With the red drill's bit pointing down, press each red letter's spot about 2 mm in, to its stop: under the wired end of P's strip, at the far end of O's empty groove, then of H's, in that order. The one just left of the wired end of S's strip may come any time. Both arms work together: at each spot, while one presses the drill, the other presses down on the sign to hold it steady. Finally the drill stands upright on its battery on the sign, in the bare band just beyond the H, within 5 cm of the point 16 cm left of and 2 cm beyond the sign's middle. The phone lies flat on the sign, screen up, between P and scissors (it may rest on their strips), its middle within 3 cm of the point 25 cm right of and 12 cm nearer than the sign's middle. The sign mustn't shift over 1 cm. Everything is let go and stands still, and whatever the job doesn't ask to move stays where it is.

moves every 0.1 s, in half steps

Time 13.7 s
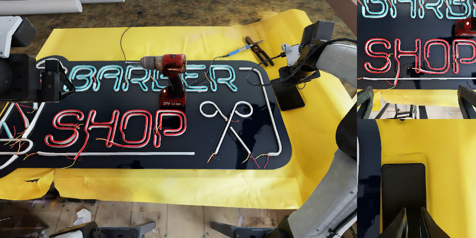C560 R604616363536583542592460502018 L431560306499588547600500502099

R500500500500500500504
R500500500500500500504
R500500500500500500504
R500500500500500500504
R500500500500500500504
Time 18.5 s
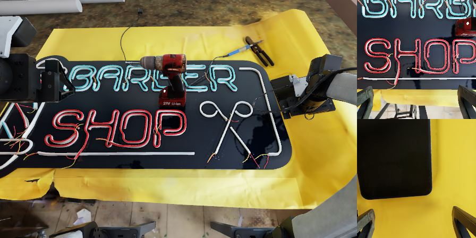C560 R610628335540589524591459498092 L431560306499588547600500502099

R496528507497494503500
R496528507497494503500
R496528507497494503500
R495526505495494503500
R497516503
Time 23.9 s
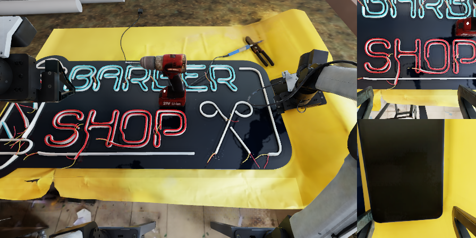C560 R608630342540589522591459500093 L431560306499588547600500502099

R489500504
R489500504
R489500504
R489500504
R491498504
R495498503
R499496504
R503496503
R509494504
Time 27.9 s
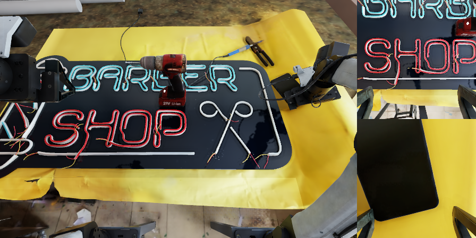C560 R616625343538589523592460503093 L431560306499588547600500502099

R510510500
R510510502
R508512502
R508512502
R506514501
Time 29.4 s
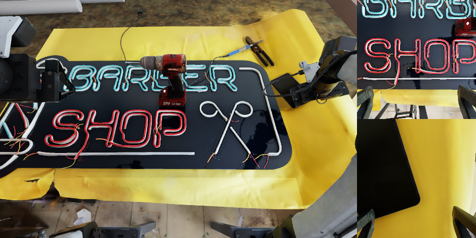C560 R620621344544587523589455500093 L431560306499588547600500502099

R428488553502472517500
R420504559502464517500
R422522553497460520500
R427532538495466521500
R432530537497468520500
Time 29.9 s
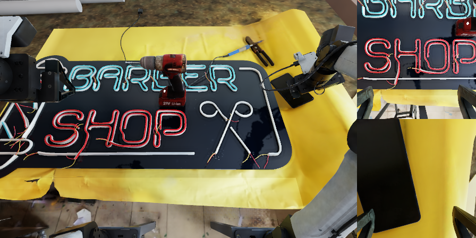C560 R617617353541586530589454508093 L431560306499588547600500502099

R434524536500470518500
R436522536500470518500
R435520538502472519500
R437520539502472519500
R437520532502474519500
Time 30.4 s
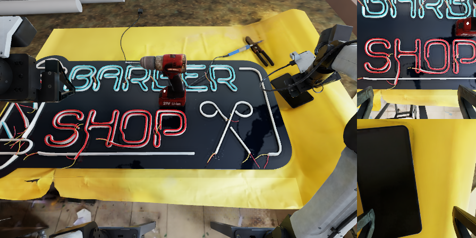C560 R616618356538586533588455516093 L431560306499588547600500502099

R442522529502476519500
R446524526500478518500
R447522523500480518500
R448520519500484518500
R447518514500486518500
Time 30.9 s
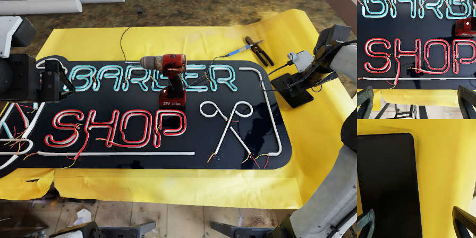C560 R615619359536586535587455521093 L431560306499588547600500502099

R447516514500486518500
R447516514500486516500
R448518512500486518500
R453518509500488516500
R459516507499490514500
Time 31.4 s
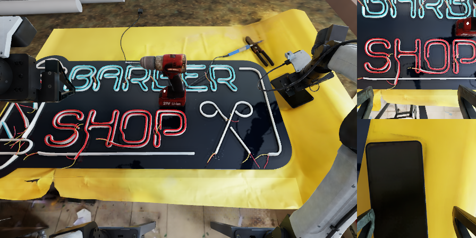C560 R612620361531587537588459523093 L431560306499588547600500502099

R471510501500494510500
R484508496499496506500
R495506495
R499504494
R501504494
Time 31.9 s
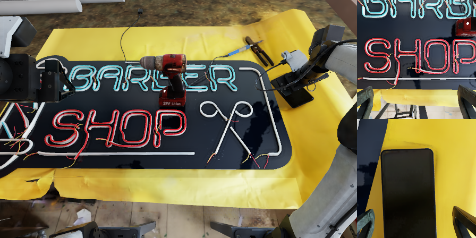C560 R608621361527588538589462526093 L431560306499588547600500502099

R502504492
R501504494
R503500497
R504496499
R504496501
R504496501
R504496501
R502496500
R502496500
R500496502
R502496500
R502496500
R504502501
R503508503
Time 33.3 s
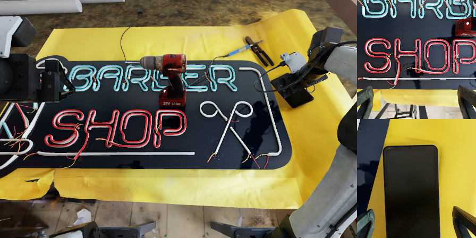C560 R608623360527589537589463526093 L431560306499588547600500502099

R505520503
R507526504
R507528504
R509530504
R509530504
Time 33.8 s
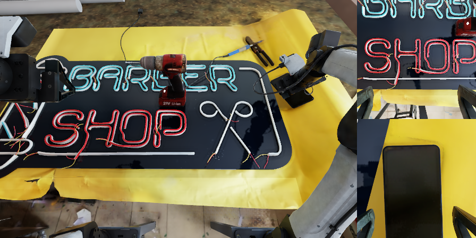C560 R608624361527588538589462526093 L431560306499588547600500502099

R512534501500498502500
R513538499
R513538499
R508532502
R503528503
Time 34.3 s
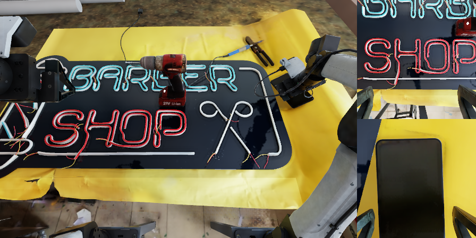C560 R610627360528588538588461526093 L431560306499588547600500502099

R503526503
R501524502
R502524500
R502524499
R500524498
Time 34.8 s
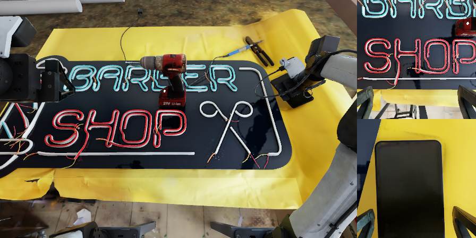C560 R611628361528588539588461526093 L431560306499588547600500502099

R500524498
R500520498
R500512500
R500508500
R500508498
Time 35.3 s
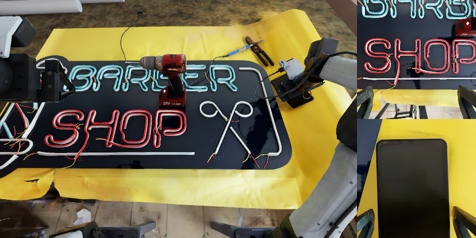C560 R610630361526588539589462527093 L431560306499588547600500502099

R502506499
R503506497
R503506497
R503506497
R502506499
R502506499497500503500
R502508499497502505500
R503508497497502505500
R504508493495502505500
R504508491495502505500
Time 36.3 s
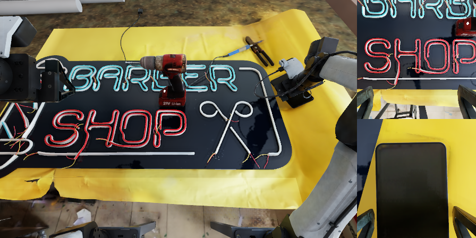C560 R610630362525588540589462527093 L431560306499588547600500502099

R504508491495502505500
R502508490495502505500
R502508490495502505500
R502510490
R502510490
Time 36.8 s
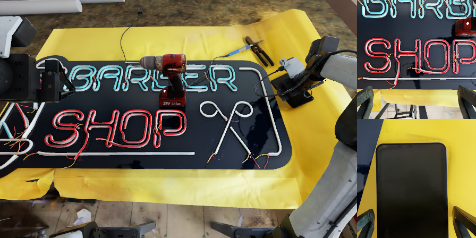C560 R610629362524589539589464528093 L431560306499588547600500502099

R504510491
R502510490
R502508490498502500500
R502508490499502498500
R502510490499502498494
R502510490499502498494
R501510488497502497491
R497510487496502499494
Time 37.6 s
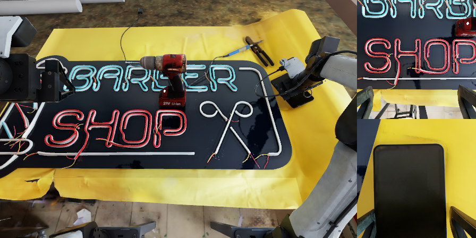C560 R611629363525588540589462527086 L431560306499588547600500502099

R497510487
R497510487
R497510485
R497510485
R497510487496502501494
R497510487496502501494
R497510485494502501488
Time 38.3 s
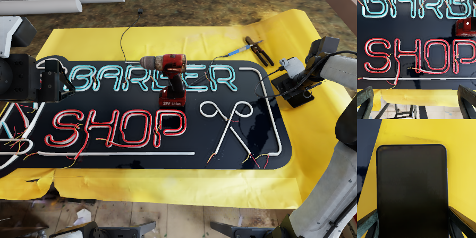C560 R611629363525588541589462527080 L431560306499588547600500502099

R497510485494502501488
R497510485494502501494
R497510485494502501494
R497508485494502501494
R497510485494502501504
R497510485
R497510485
R497510485
R497510485
R497508485
R499510485
R495504486
R493500486
R489488485
R483474486
R474452488
R466432488
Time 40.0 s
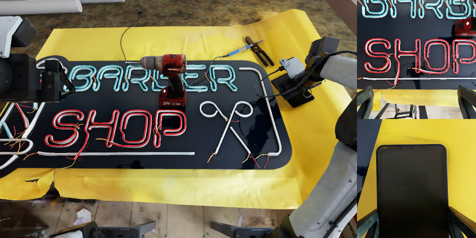C560 R611629363525588540589463527080 L431560306499588547600500502099

R464420487
R465410490
R470412497
R472414504509498498500
R474416512511496496500
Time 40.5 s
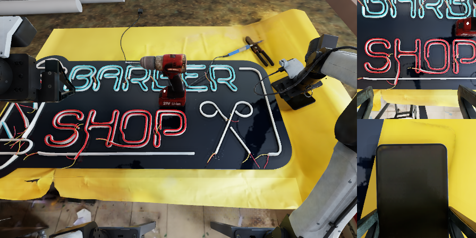C560 R609629358525591532590465527080 L431560306499588547600500502099

R474418516513496497500
R475418519515496497500
R475418519515494497500
R477422521515494497500
R483432527517494496500
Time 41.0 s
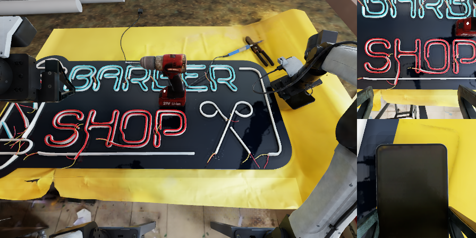C560 R606625357524592530590467528080 L431560306499588547600500502099

R502448527518498494500
R520468521514502495500
R521486515509502496500
R518496510505502497500
R515502506
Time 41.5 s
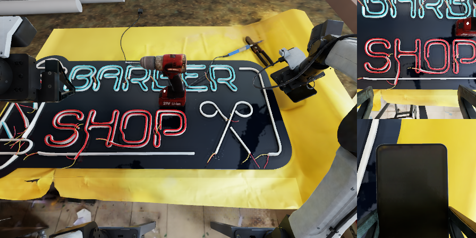C560 R604618360525589538589464528080 L431560306499588547600500502099

R510506502
R503508503
R501508502
R500510500
R500510500
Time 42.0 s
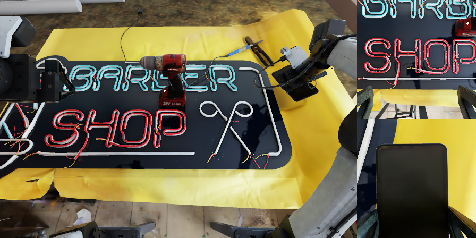C560 R605617361525589539589463527080 L431560306499588547600500502099

R499512498
R499512498
R499512498
R499512498
R499510498
R499508498
R499506498
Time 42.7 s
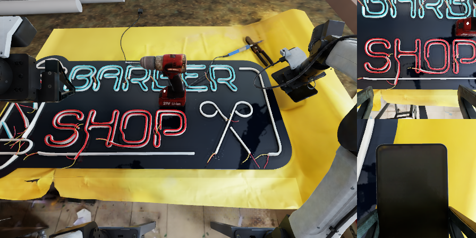C560 R605618361525589538589463527080 L431560306499588547600500502099

R499502498
hold
R480500489501504502500
R459498480501506506500
R436494466504508511500
R417478460505510514500
R410454462513512515500
